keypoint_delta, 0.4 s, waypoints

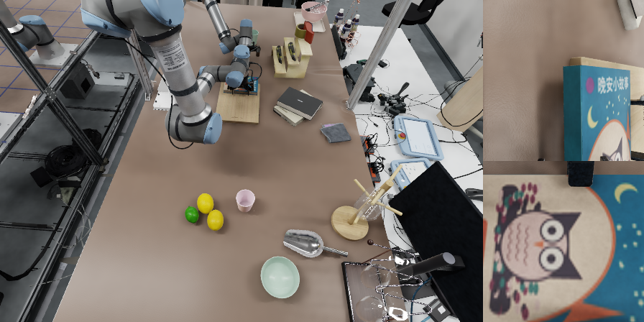R 25 969 1154, 1 98 21, 100 1 -6, 87. L 38 962 1312, -6 66 -75, -5 -75 -65, 56. Camera 997, 3 82 57, 100 -3 0

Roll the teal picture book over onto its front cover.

R500500500504500499496500500 L495501472501500500501500500
